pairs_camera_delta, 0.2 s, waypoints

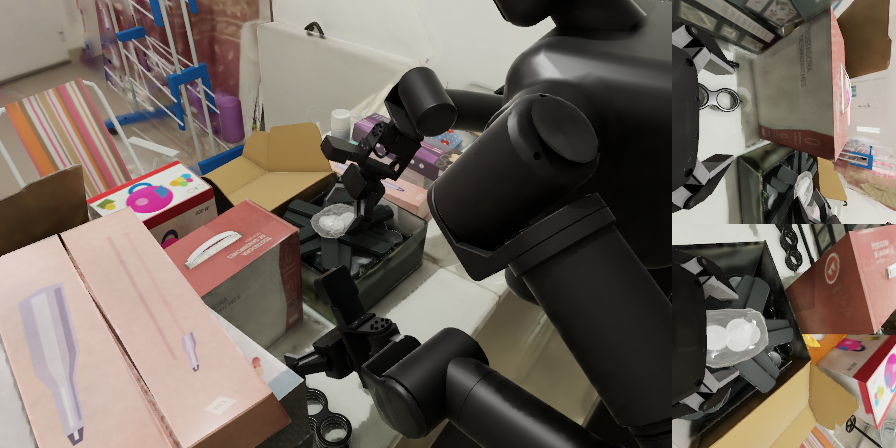R 2 -6 1102, -53 74 41, -35 -63 70, 101. L -39 191 868, -54 9 84, 74 -42 52, 107. Camera 830, 0 -77 -64

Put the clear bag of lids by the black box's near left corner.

R: position x=+0 y=-1 z=+1 rotation rx=+0.0 ry=-0.2 rz=-0.2 grip=-12
